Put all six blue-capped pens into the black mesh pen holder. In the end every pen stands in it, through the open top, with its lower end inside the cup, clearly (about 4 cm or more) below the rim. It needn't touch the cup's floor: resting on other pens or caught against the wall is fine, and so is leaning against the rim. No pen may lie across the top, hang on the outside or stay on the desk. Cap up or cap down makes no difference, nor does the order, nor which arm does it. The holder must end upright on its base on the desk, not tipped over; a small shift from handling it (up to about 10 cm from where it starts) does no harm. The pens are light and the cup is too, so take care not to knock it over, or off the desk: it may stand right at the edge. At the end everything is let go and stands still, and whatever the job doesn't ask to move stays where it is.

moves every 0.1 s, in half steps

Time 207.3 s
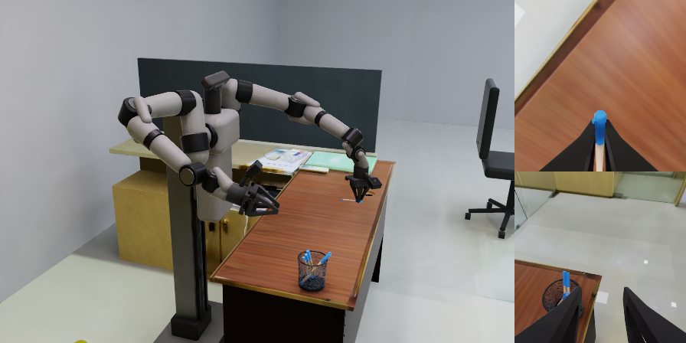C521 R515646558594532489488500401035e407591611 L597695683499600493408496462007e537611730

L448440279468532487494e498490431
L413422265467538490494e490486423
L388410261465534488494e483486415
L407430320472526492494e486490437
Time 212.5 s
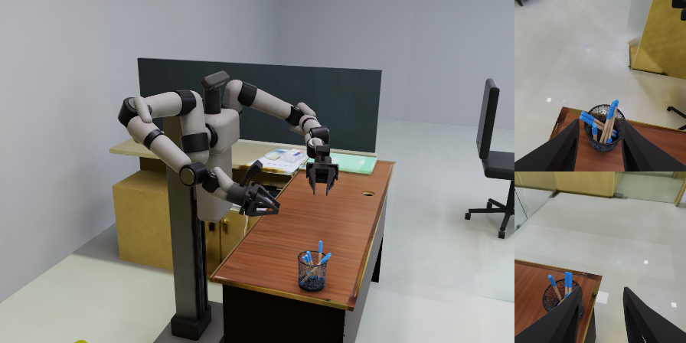C521 R515646558594532489488500401035e407591611 L549649597487546412401501515034e539620723

L516488522
L504508505
L499508504
L501508504
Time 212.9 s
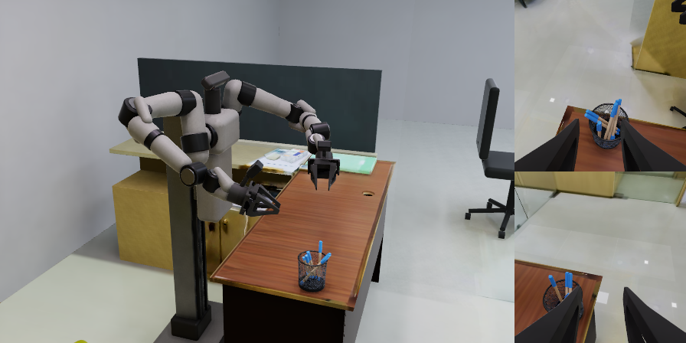C521 R515646558594532489489500401035e407591611 L550648598488546412401501514034e539618726

L501506502
L501504502
hold
hold
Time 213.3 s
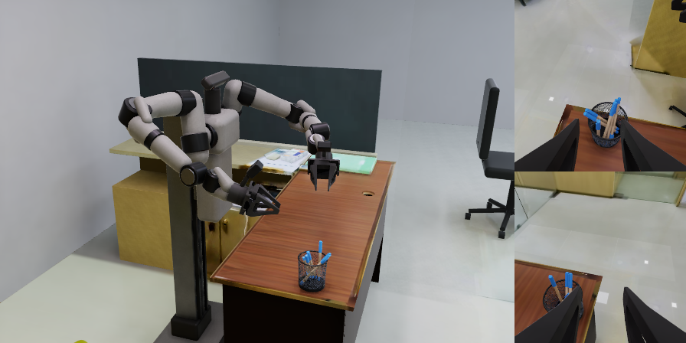C521 R515646558594532489489500401035e407591611 L550648598488547413401501514034e539618726

hold
hold
hold
hold
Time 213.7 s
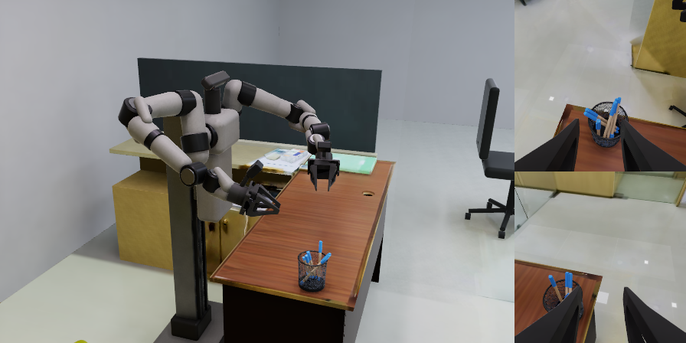C521 R515646558594532489489500401035e407591611 L550648598488547413401501514034e539619726

hold
hold
hold
hold
